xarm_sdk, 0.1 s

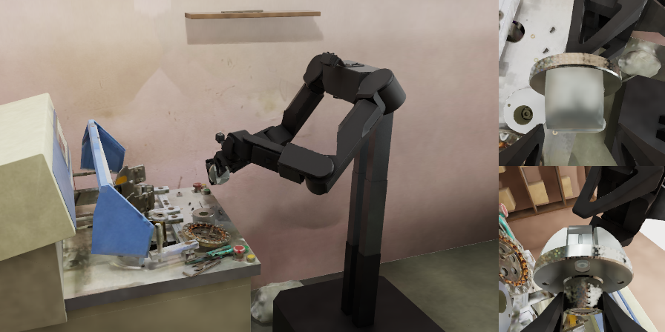R 498 -91 156, 28 93 24, 12 -28 95, 30. L 480 -23 183, 11 -51 -86, -97 -25 3, 59. Camera 996 1621 834, -32 -88 -34, -94 35 0
right.set_servo_cartesian([497.6, -91.1, 155.7, 75.6, -10.8, 166.2])
right.set_gripper_position(253)
left.set_servo_cartesian([479.8, -23.2, 183.3, 178.1, -31.1, -74.3])
left.set_gripper_position(503)

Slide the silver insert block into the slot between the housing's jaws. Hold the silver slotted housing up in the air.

right.set_servo_cartesian([500.9, -89.6, 180.1, 73.2, -8.3, 166.7])
right.set_gripper_position(0)
left.set_servo_cartesian([479.7, -23.1, 183.2, 178.2, -31.1, -74.3])
left.set_gripper_position(513)
